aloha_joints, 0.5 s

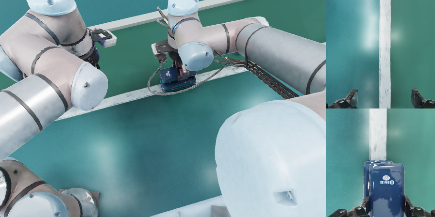R joints 108 -67 102 -125 -89 88, 518 1 71, -1 0 -100, 94 35 -1, 58. L joints 63 -102 123 -111 -90 43, 397 250 180, 0 0 -100, 94 34 0, 87. Camera 77 -2 765, 38 6 -92, 9 -100 -3
[1.091, -1.775, 2.146, -1.933, -1.562, 0.753, 1.00, 1.877, -1.167, 1.782, -2.184, -1.557, 1.537, 0.66]

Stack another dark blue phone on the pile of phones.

[1.091, -1.775, 2.146, -1.933, -1.562, 0.753, 0.99, 1.884, -1.176, 1.838, -2.230, -1.557, 1.545, 0.46]
